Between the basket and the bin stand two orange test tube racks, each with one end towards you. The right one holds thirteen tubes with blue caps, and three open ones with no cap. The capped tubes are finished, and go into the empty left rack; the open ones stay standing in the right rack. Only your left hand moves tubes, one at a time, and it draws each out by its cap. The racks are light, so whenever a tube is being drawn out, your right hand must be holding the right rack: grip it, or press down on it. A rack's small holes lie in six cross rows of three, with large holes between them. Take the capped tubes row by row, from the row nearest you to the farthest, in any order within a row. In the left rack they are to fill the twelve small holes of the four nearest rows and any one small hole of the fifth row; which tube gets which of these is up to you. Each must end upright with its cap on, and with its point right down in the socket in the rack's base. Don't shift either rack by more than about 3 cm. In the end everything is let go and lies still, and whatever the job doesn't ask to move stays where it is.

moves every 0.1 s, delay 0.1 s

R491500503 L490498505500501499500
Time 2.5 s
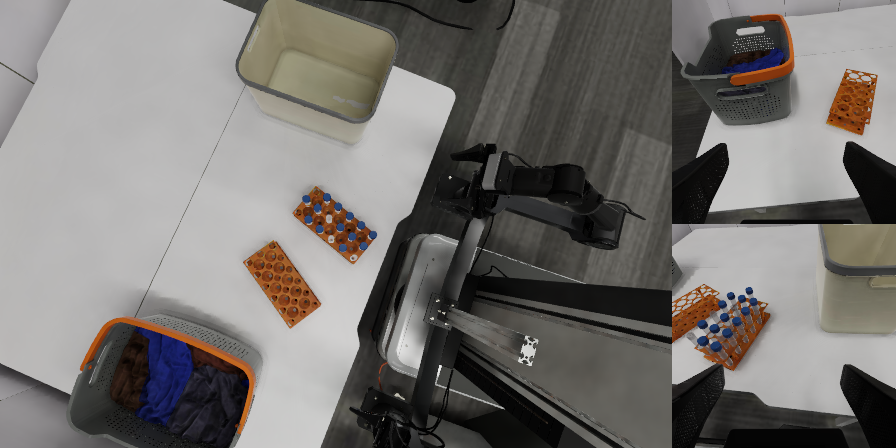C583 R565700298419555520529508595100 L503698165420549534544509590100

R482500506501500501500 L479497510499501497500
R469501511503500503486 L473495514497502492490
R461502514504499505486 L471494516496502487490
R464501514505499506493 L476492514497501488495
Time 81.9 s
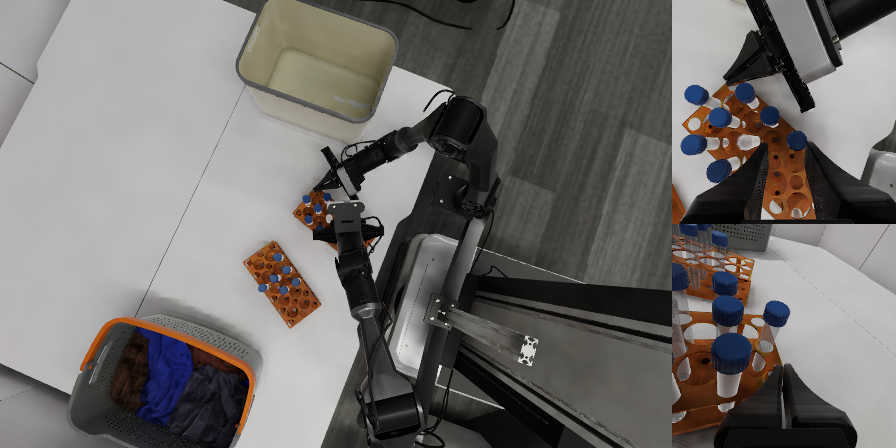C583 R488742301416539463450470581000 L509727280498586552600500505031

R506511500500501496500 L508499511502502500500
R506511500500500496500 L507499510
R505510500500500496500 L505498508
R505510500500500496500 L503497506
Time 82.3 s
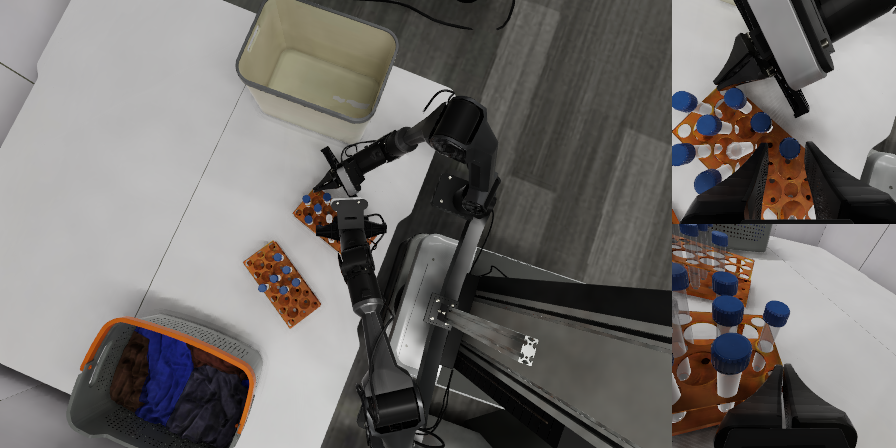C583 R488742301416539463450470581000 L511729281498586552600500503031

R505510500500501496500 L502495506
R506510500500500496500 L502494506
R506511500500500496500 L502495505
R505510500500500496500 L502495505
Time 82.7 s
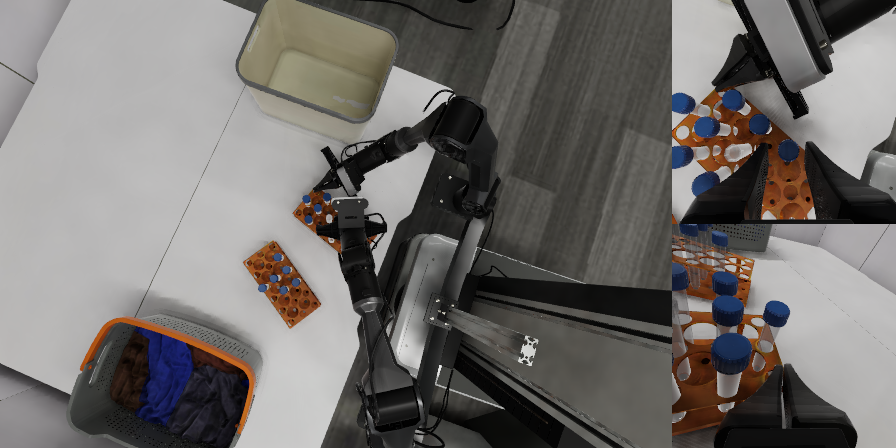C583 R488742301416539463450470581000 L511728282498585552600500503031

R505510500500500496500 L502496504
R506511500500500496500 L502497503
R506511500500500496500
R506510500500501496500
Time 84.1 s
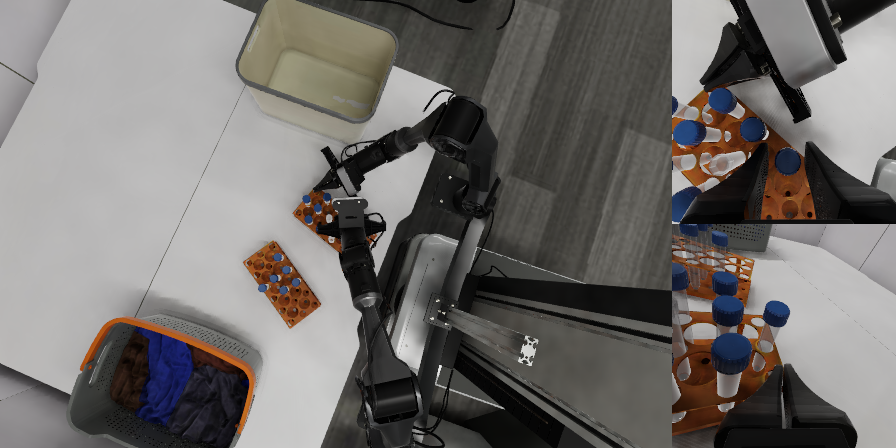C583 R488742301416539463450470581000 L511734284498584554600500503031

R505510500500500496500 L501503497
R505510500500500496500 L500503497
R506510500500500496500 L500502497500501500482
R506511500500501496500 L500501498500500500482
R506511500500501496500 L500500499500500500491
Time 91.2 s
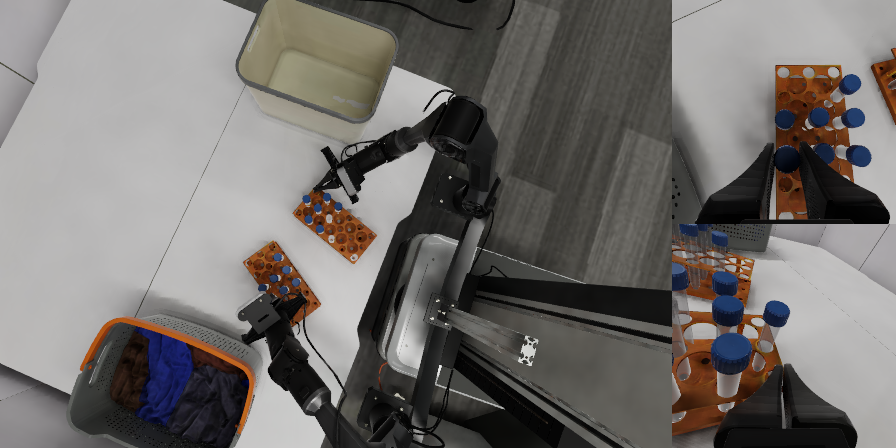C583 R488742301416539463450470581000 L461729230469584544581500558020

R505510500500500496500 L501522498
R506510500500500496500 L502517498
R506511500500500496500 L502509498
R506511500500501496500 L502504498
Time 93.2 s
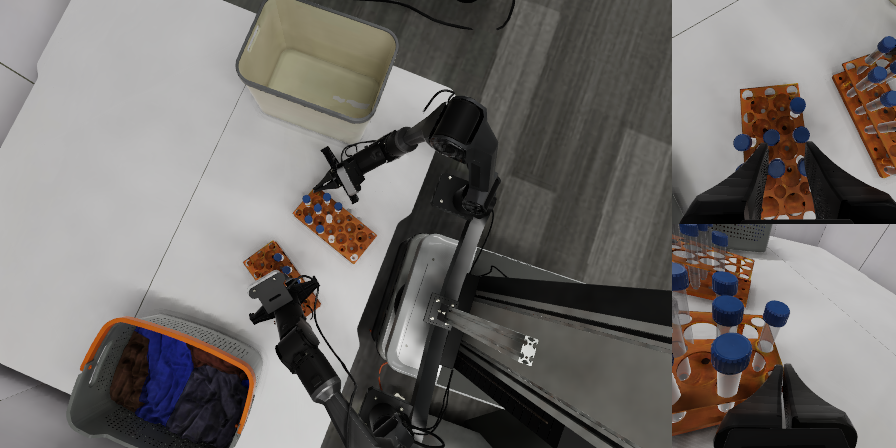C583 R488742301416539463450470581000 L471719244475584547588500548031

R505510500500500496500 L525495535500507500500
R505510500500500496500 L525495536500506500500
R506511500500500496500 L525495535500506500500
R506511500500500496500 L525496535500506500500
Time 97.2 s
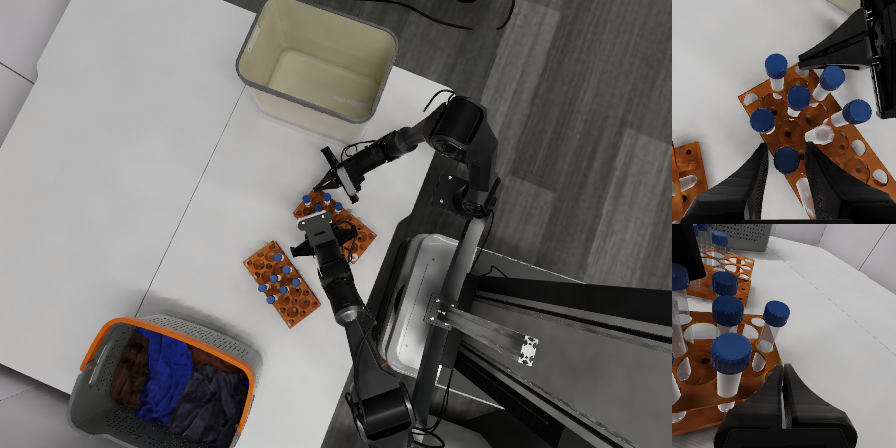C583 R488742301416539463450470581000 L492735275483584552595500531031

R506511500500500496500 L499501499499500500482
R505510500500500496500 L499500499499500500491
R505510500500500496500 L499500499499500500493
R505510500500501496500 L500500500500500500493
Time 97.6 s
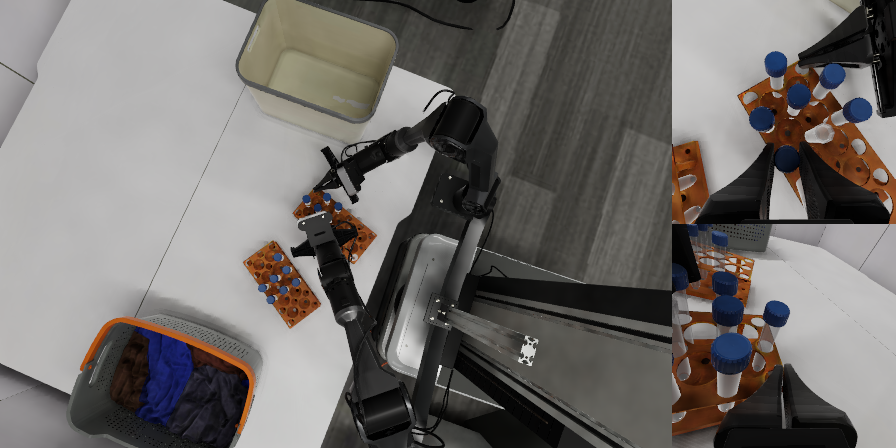C583 R488742301416539463450470581000 L492735275483584551595500531020

R506511500500501496500 L500500500500500500493
R505510500500500496500 L500489500
R505510500500500496500 L500477500
R505510500500500496500 L500456500
R506511500500500496500 L499436500
R506511500500500496500 L498428494
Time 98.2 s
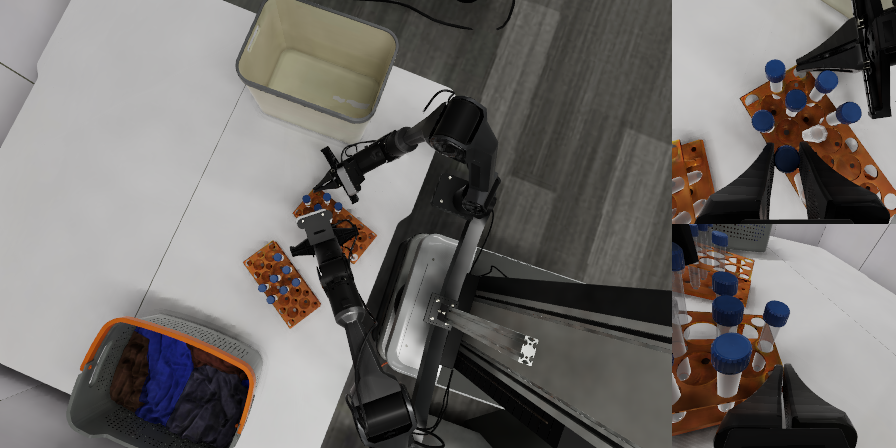C583 R488742301416539463450470581000 L492728275484585550595499531020

R506511500500500496500 L496428486501498501490
R506510500500501496500 L494449473500499501490
R505510500500501496500 L490467463
R505510500500500496500 L488479458500501500490
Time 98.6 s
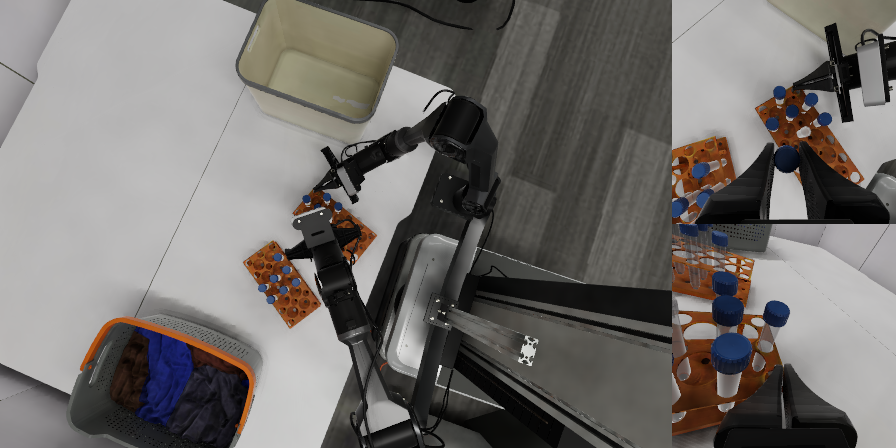C583 R488742301416539463450470581000 L491708271483584551595500531020

R505510500500500496500 L492488469
R505510500500500496500 L494491469500502500490
R506511500500500496500 L494493465
R506511500500501496500 L493492459500502500490
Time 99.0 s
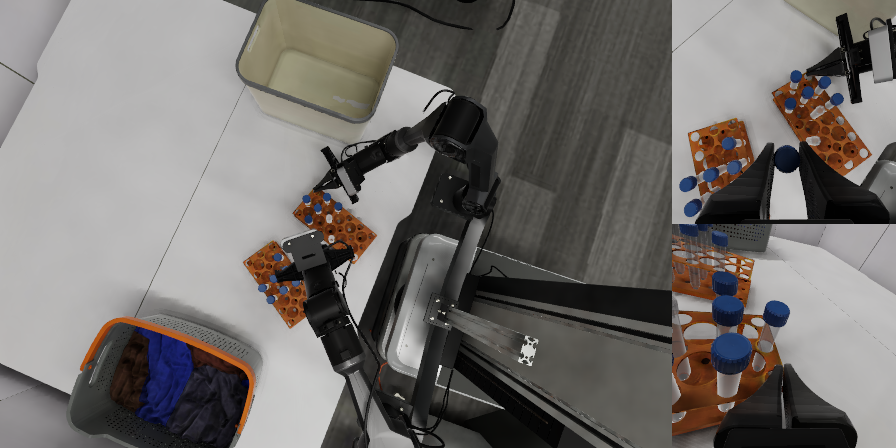C583 R488742301416539463450470581000 L488704259484585551595500530020

R506511500500501496500 L494493470
R505510500500500496500 L494495470
R505510500500500496500 L493498465501501500490
R505510500500500496500 L492499459
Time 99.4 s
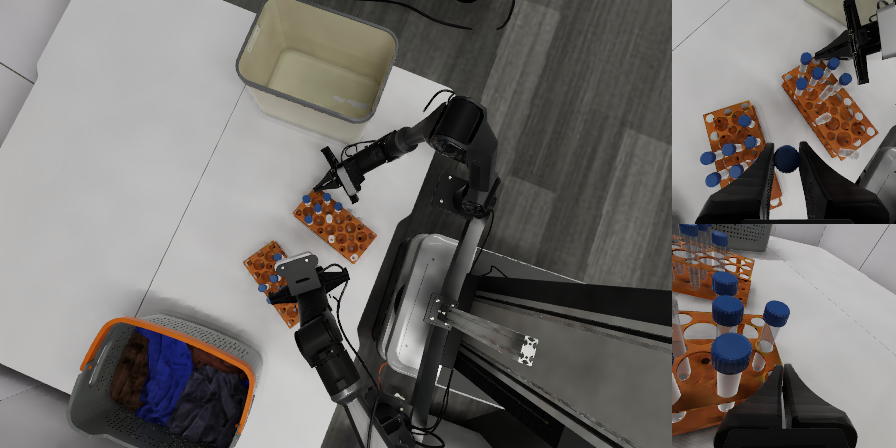C583 R488742301416539463450470581000 L485703247485585551596500529020

R506510500500500496500 L494498470
R506511500500501496500 L496509476
R505511500500501496500 L498518480501499501490
R505510500500500496500 L497522481
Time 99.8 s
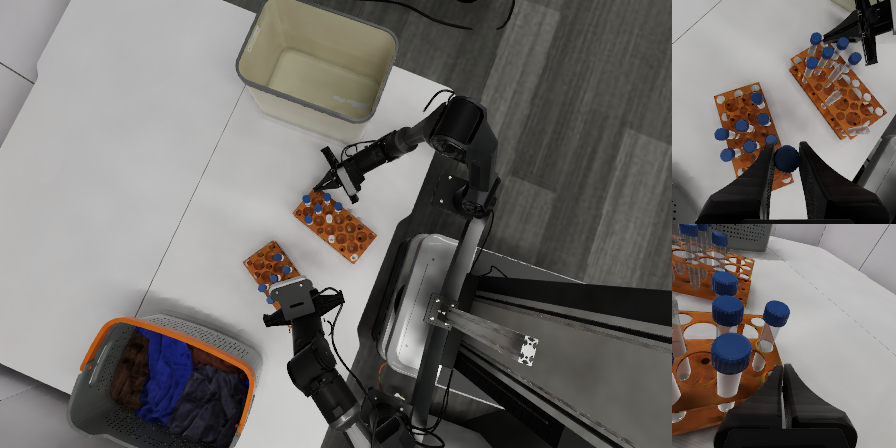C583 R488742301416539463450470581000 L483706237486585550596499528020

R505510500500500496500 L495515487502498501490
R505510500500500496500 L496512494503499501490
R506511500500500496500 L498510499503499501490
R506511500500500496500 L499510500503499502490
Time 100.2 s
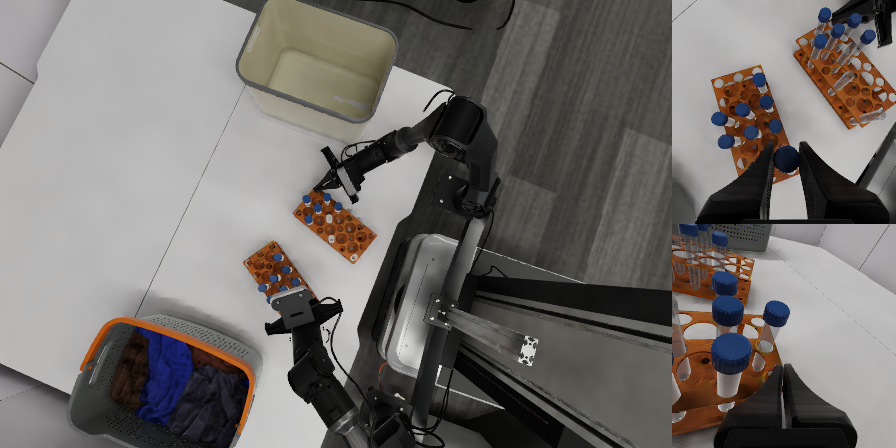C583 R488742301416539463450470581000 L482713233486585550596499529020

R506510500500500496500 L498508500
R506510500500501496500 L499507501
R506511500500501496500 L499506501
R505510500500500496500 L499508501
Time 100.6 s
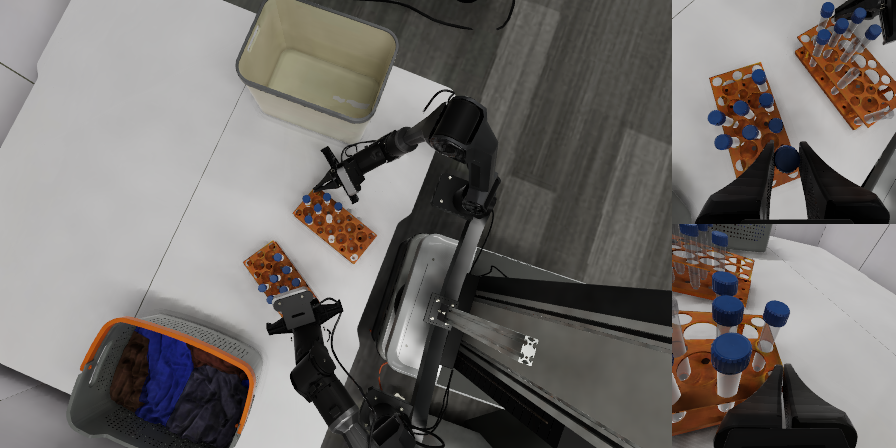C583 R488742301416539463450470581000 L482715233484585551596500529020

R505510500500500496500 L499509501
R505510500500500496500 L499508501
R505510500500500496500 L499505501
R506511500500500496500 L499502501
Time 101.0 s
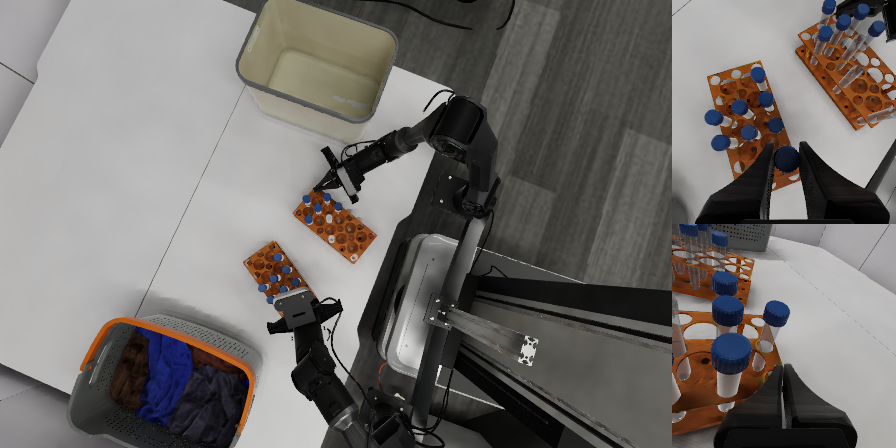C583 R488742301416539463450470581000 L482718233484584552596500529020

R506511500500500496500
R506511500500500496500
R506510500500501496500
R506510500500501496500
R505510500500500496500
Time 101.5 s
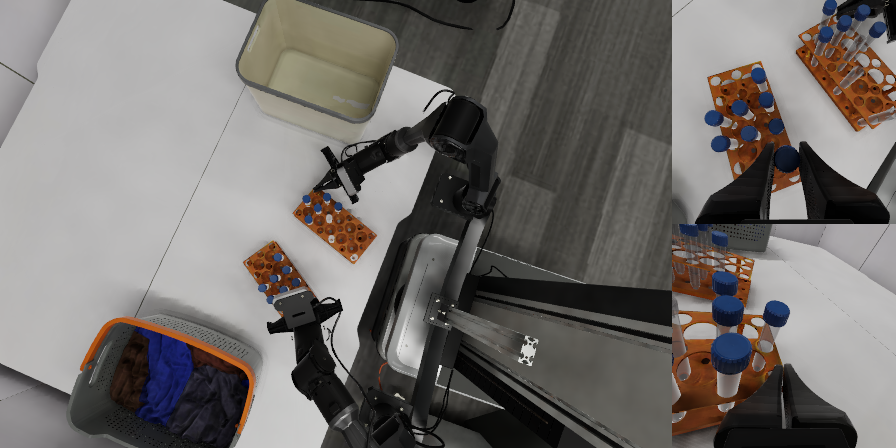C583 R488742301416539463450470581000 L482718233484584552596500529020

R505510500500500496500
R505510500500500496500
R505510500500500496500
R506511500500501496500 L502508499
R506511500500500496500 L503515498
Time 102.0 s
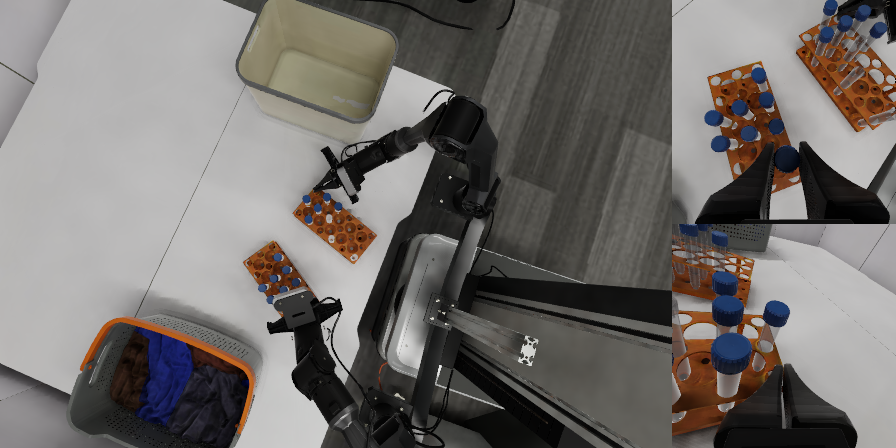C583 R488742301416539463450470581000 L482718233484584552595500530020

R505510500500500496500 L502528499
R505510500500500496500 L501536500
R506511500500500496500 L500528501
R506511500500500496500 L500524501
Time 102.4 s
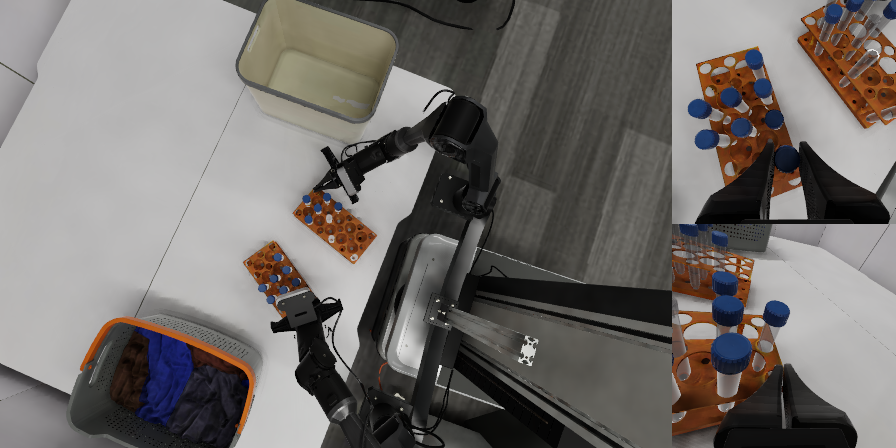C583 R488742301416539463450470581000 L482729233484584552595500530020

R506510500500500496500 L501523501
R506510500500501496500 L501518501
R506511500500501496500 L501513501
R505510500500500496500 L501505501
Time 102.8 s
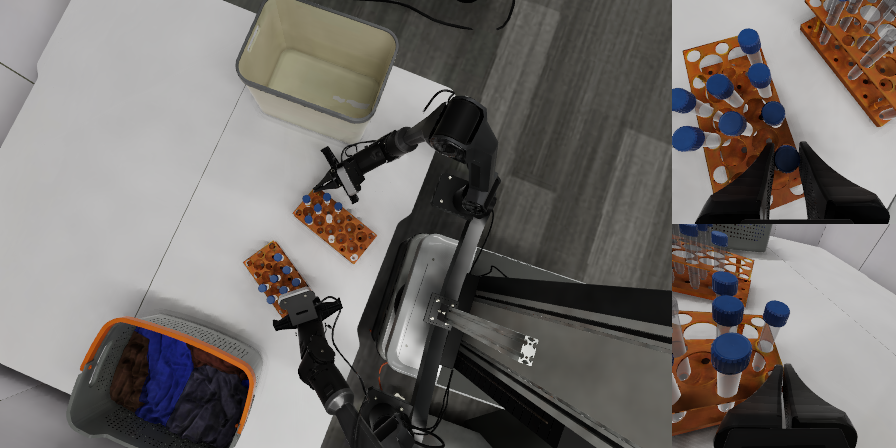C583 R488742301416539463450470581000 L482735233483584552595500531020

R505510500501500496500
R505510500500500496500 L502501500499501499514
R505510500500500496500 L502501500499501499511
R505510500500501496500 L502501500499501499506
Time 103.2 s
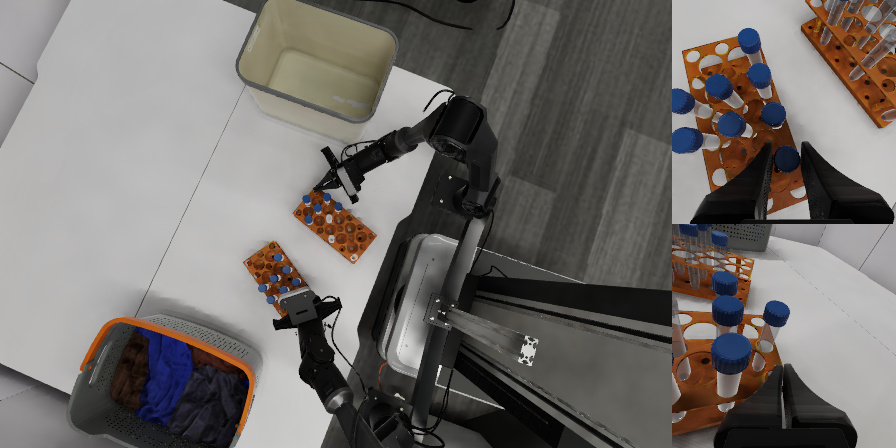C583 R488742301416539463450470581000 L482735233483583552595500530027

R506511500500501496500
R506511500500500496500
R505510500500500496500
R505510500500500496500 L501488501
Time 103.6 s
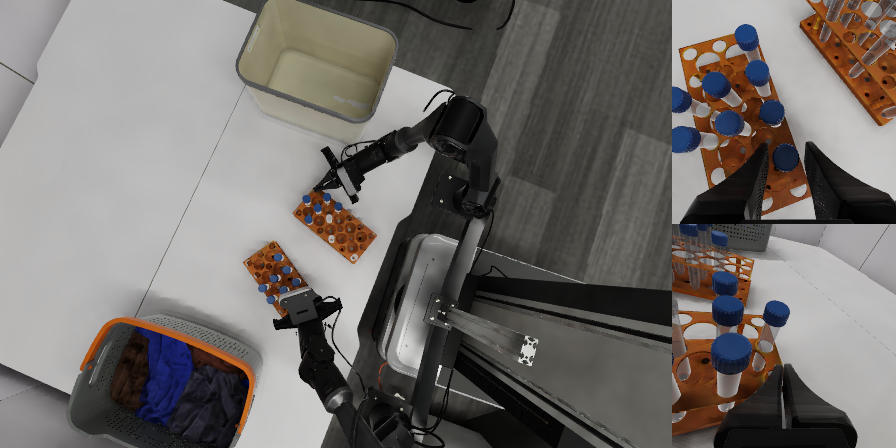C583 R488742301416539463450470581000 L483736233484584552596500529030

R505510500500500496500 L500476501
R506511500500500496500 L500457502
R506511500500500496500 L501442503
R506510500500500496500 L506450515501505501500
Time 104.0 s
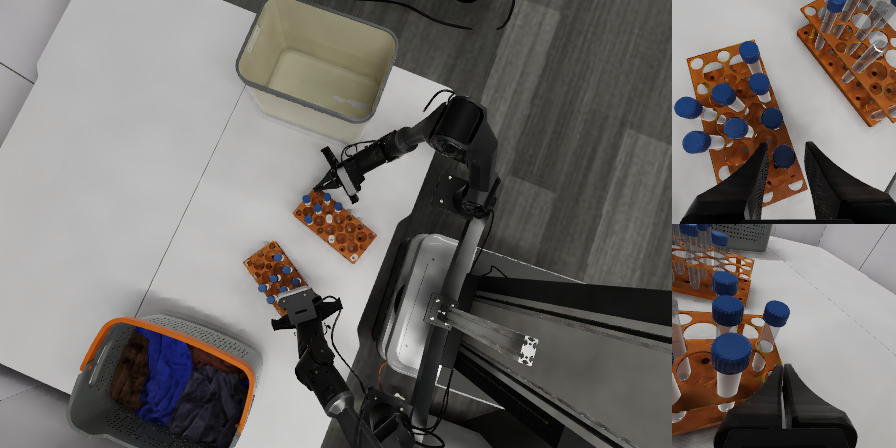C583 R488742301416539463450470581000 L482725234485584551596500529030

R506510500500501496500 L512466527501510501500
R506511500500501496500 L516479534501513501500
R505510500500500496500 L517487538501514500500
R505510500500500496500 L517491539501515500500
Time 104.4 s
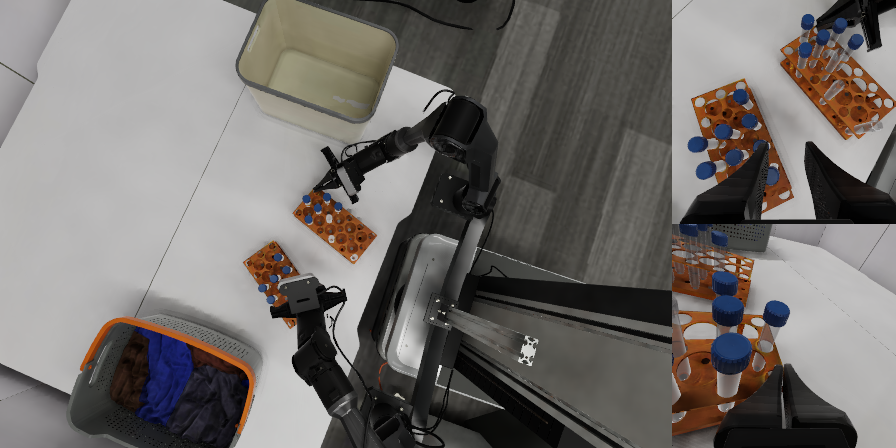C583 R488742301416539463450470581000 L486715244490584554598500518030

R505510500500500496500 L517492540501515500500
R506510500500500496500 L519493541502515500500
R506511500500500496500 L519493542502515500500
R506511500500501496500 L519494542503515500500
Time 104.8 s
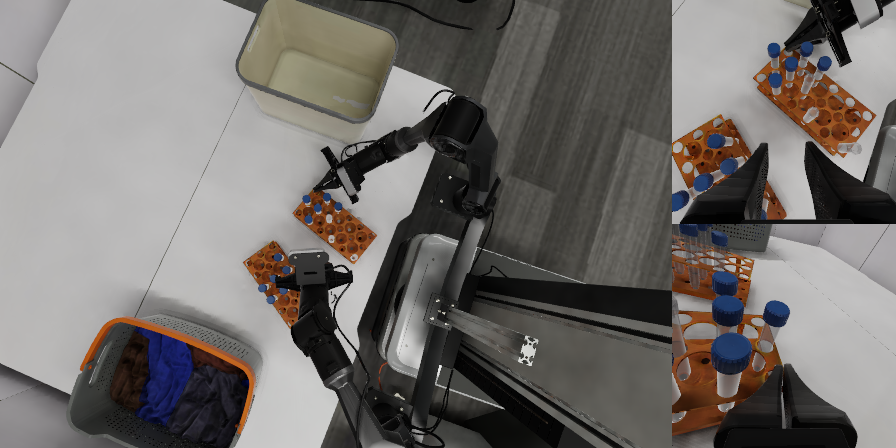C583 R488742301416539463450470581000 L491714257499583555600500501030

R505510500500500496500 L519494542503514500500
R505510500500500496500 L519495542503513499500
R505510500500500496500 L519495542502513499500
R506511500500500496500 L520497542502513499500
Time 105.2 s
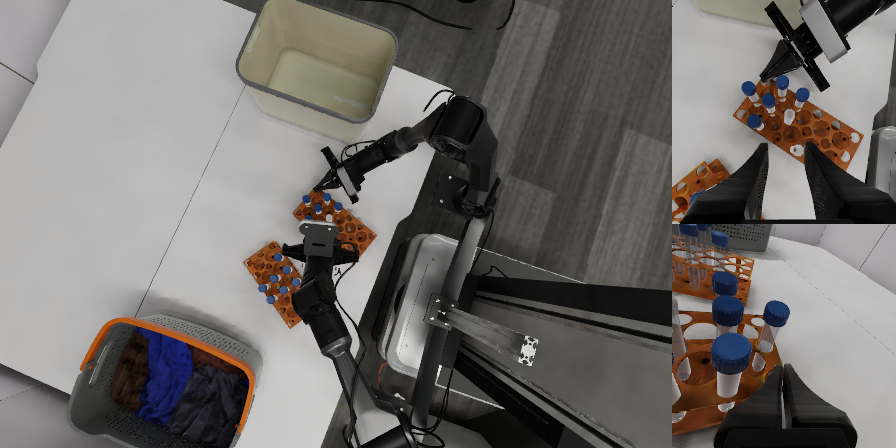C583 R488742301416539463450470581000 L495713270506582557599501488030

R506511500500500496500 L520499541502513499500
R506511500500500496500 L520499541502513499500
R506510500500501496500 L517510532502510499500
R506511500500501496500 L513518522502507499500
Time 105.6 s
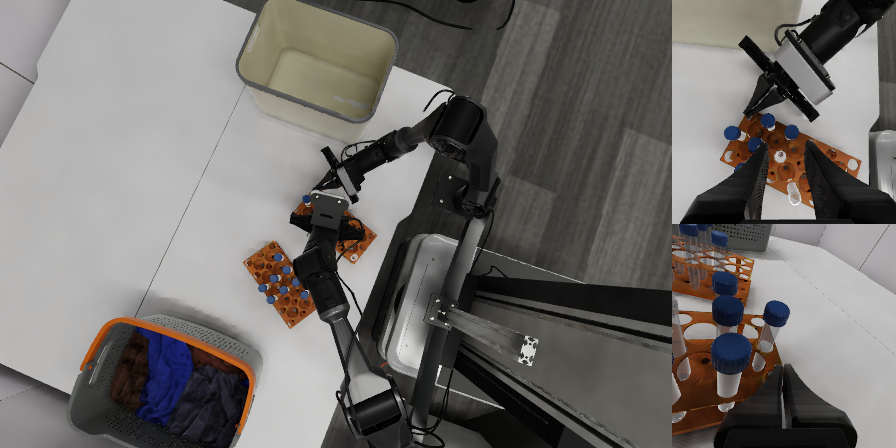C583 R488742301416539463450470581000 L501714284515582556597500474030

R505510500500500496500 L509521515502504499500
R505510500500500496500 L506517514503503500500
R505510500500500496500 L504507511503501500500
R505510500500500496500 L503506507
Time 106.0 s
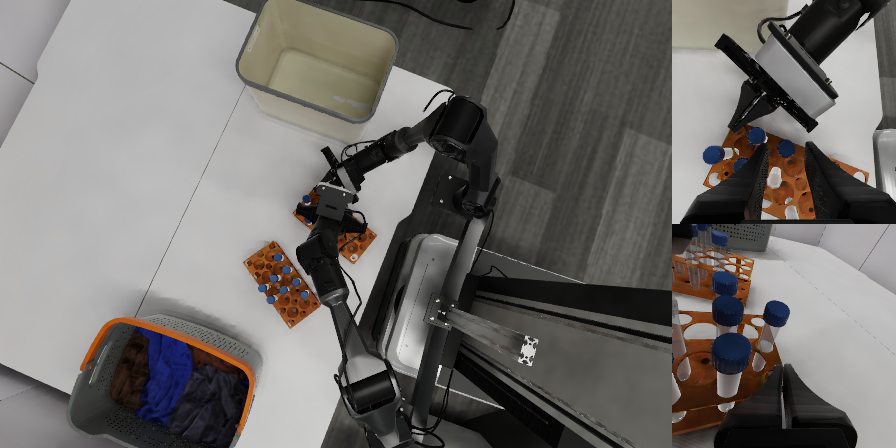C583 R488742301416539463450470581000 L503722288518582554595499469030

R506510500500500496500 L502505505
R506511500500501496500 L501506504
R506511500500500496500 L501508504
R505510500500500496500 L501508503
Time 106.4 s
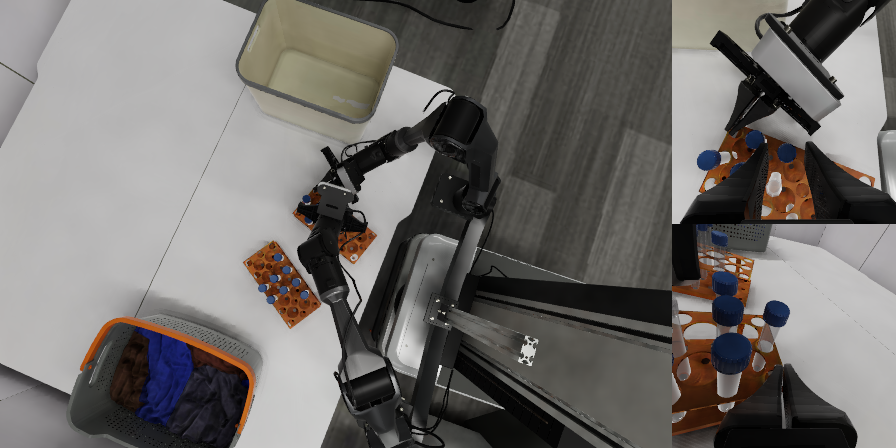C583 R488742301416539463450470581000 L504725289518582555595499469030

R505510500500500496500 L501507503
R505510500500501496500 L501507503
R506511500500500496500 L501504503
R506511500500500496500 L501502503
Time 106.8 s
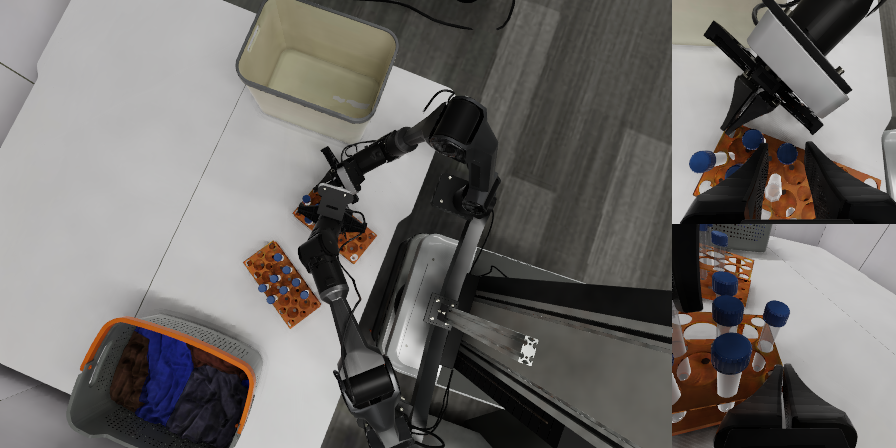C583 R488742301416539463450470581000 L504727289519582555595499469030

R505510499500500496500 L501500502
R505510500500501496500 L501498502
R506511500500501496500 L501498502
R506511499500500496500 L501497503
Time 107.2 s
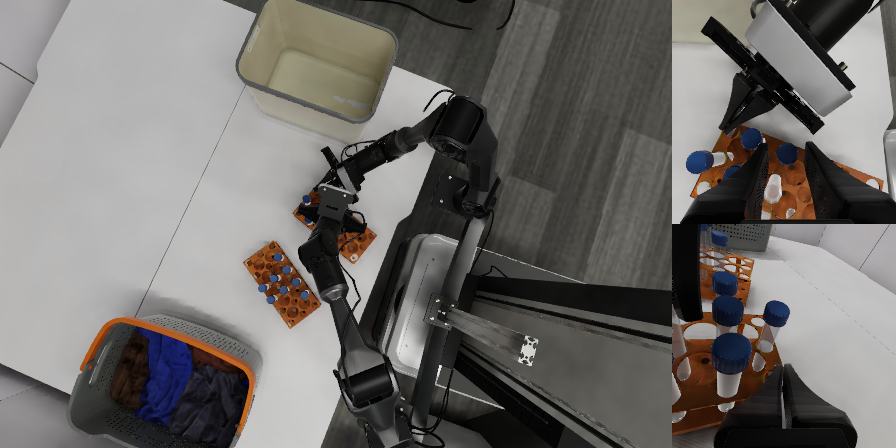C583 R488742301416539463450470581000 L504728289519581555595499469030

R505510500500500496500 L501497502
R505510500500500496500 L501498501
R505510500500500496500 L501498501
R505510500500500496500 L501498501
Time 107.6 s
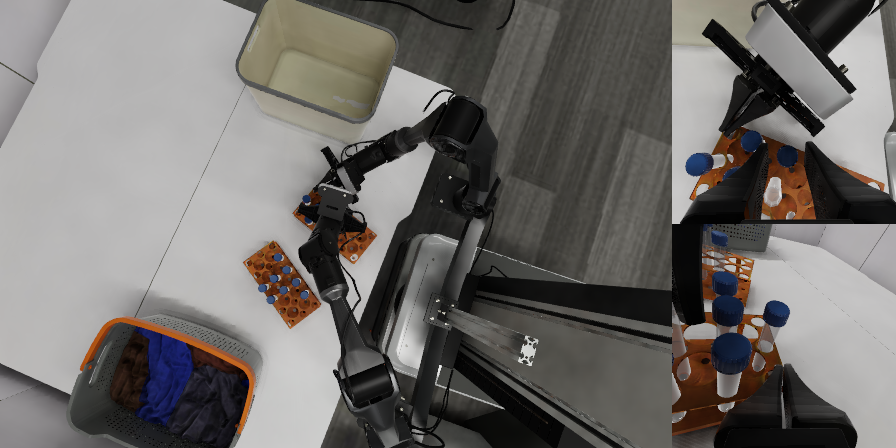C583 R488742301416539463450470581000 L504728289519581556595499469030

R506511500500500496500 L500498500
R506511500500501496500 L500498500
R506510500500500496500 L500498500
R505510500500500496500 L500498500
R505510500500500496500
R505510500500500496500
R506511500500500496500
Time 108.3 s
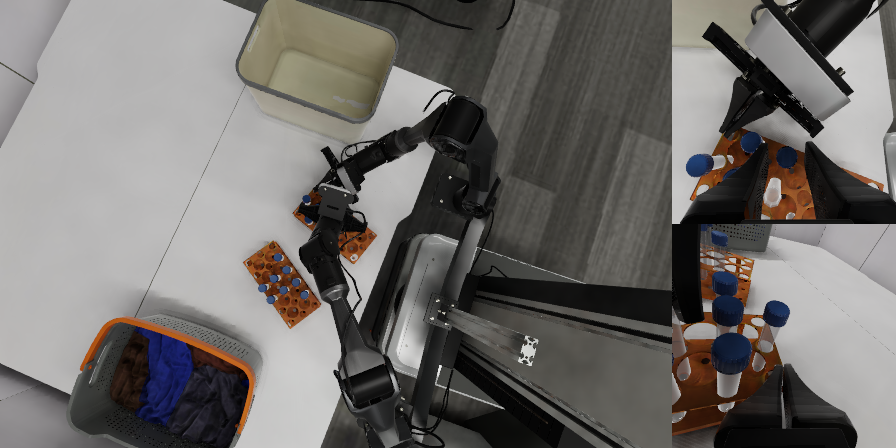C583 R488742301416539463450470581000 L504728289519581556595500469030

R506511500500501496500
R506510500500500496500 L500509500
R505510500500500496500 L500518500
R505510500500500496500 L500521500
R505510500500501496500 L500523500
R506511500500500496500 L500518500
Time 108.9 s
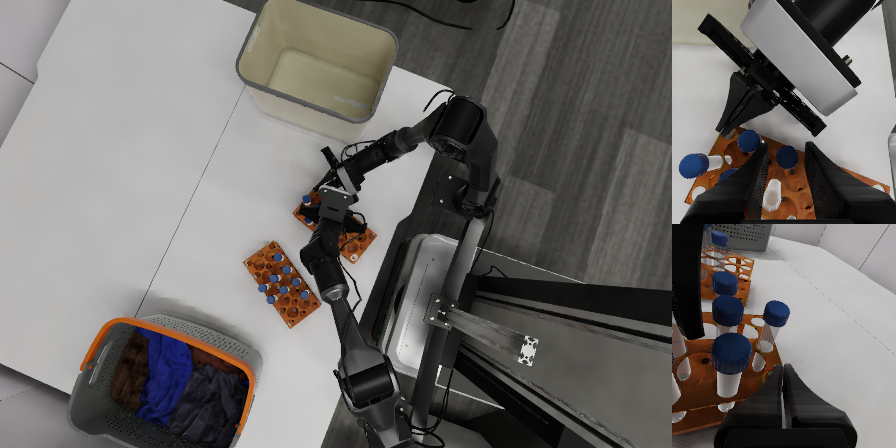C583 R488742301416539463450470581000 L504731289518580557595500469030

R506511500500500496500 L501512500
R505510500500500496500 L501508500
R505510500500501496500 L500506500
R506511500500501496500 L500506500
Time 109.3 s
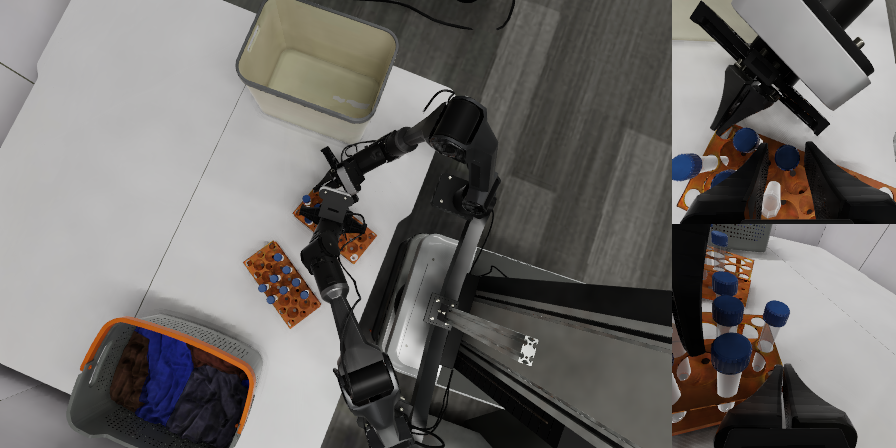C583 R488742301416539463450470581000 L504734289518580557595500469030

R506511500500500496500 L500506500
R505510500500500496500 L500505500499501500482
R505510500500500496500 L500503500500501500482
R505510500500501496500 L500501500500500500492
R506511500500500496500 L500501500500500500493
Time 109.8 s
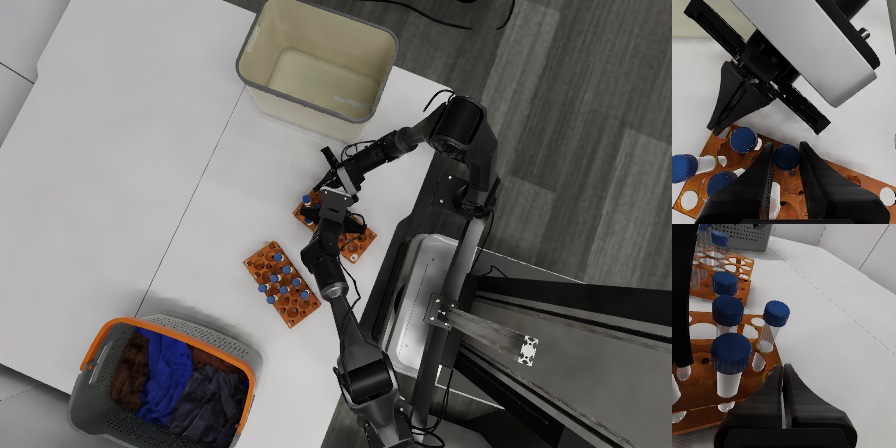C583 R488742301416539463450470581000 L504735289519580556595500468020

R506511500500500496500 L499501500500500500493
R505510500500500496500 L499501500500500500493
R505510500500501496500 L500489500
R506511500500501496500 L500477500
R506511500500500496500 L499465500
R505510500500500496500 L499457499
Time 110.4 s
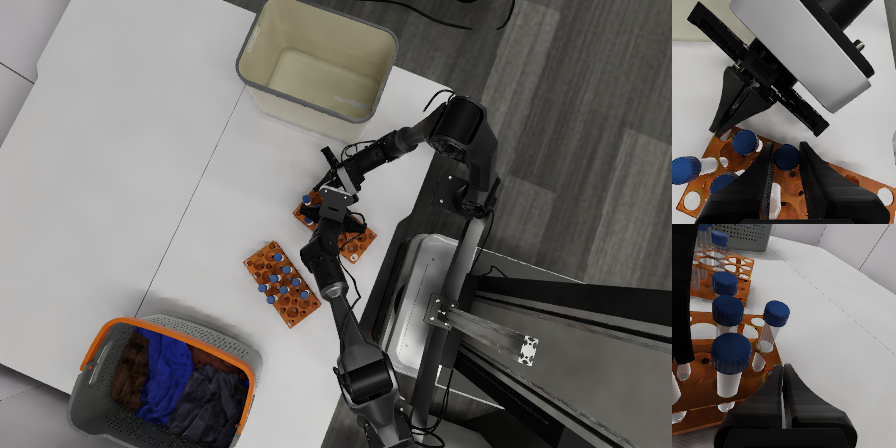C583 R488742301416539463450470581000 L504731290519580556595500468020

R505510500500500496500 L494447496
R505510500500501496500 L489441493
R506511500500500496500 L489433490
R505510500500500496500 L489429488499498500490
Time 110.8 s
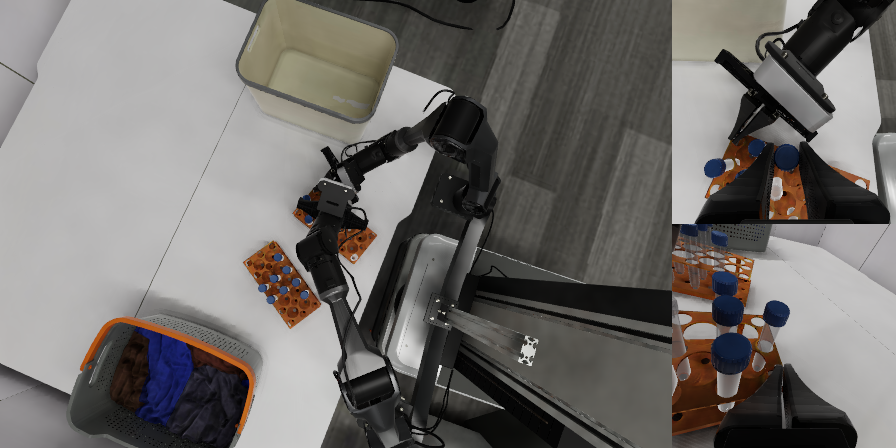C583 R488742301416539463450470581000 L503715290520580557594500467020

R505510500500500496500 L487447476499494500490
R506511500500500496500 L484467464499491500490
R506511500500500496500 L480484458498490500490
R506511500500500496500 L481491469499491501490
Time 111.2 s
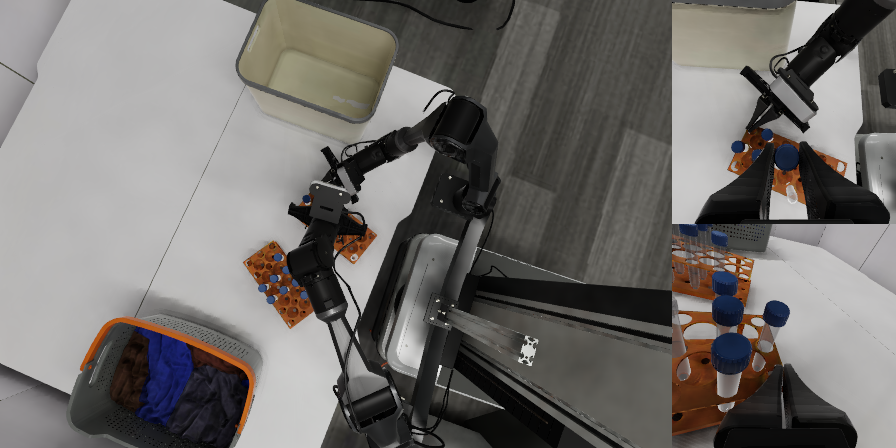C583 R488742301416539463450470581000 L500701283518580557596499472020

R506510500500501496500 L480492469500490502490
R506511500500501496500 L480493466501488502490
R505510500500500496500 L479493461501486501490
R505510500500500496500 L481493470501488501490
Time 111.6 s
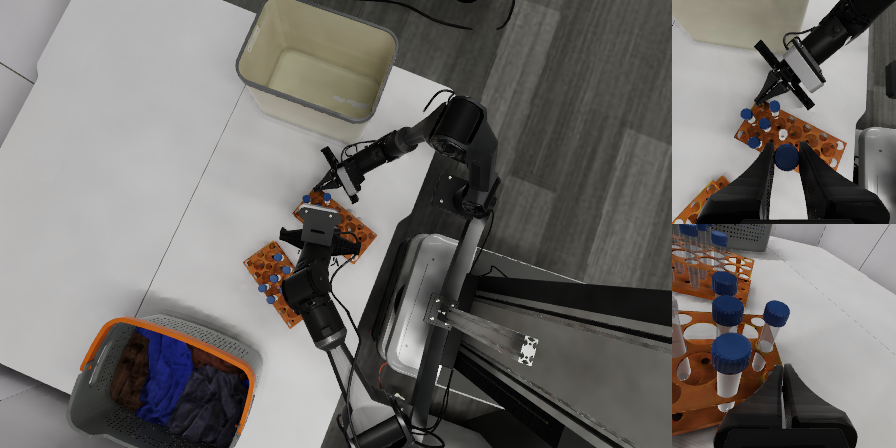C583 R488742301416539463450470581000 L496701272512581557598499482020

R505510500500500496500 L480494469502488501490
R505510500500500496500 L480496465501487501490
R505511500500500496500 L478497460501485501490
R506511500500500496500 L482495469501488502490
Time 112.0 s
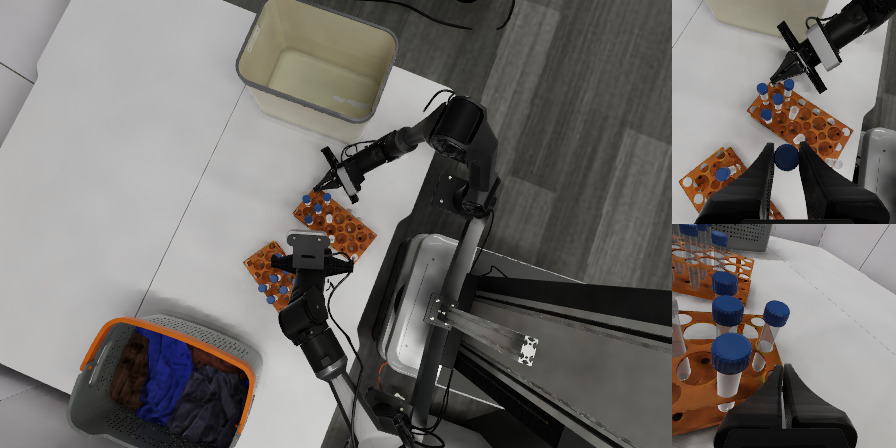C583 R488742301416539463450470581000 L490700259503581558600498497020

R506510500500500496500 L481496469501487502490
R506510500500500496500 L480498465501486502490
R506511500500501496500 L478500460501484501490
R505511500500500496500 L482499469501487501490
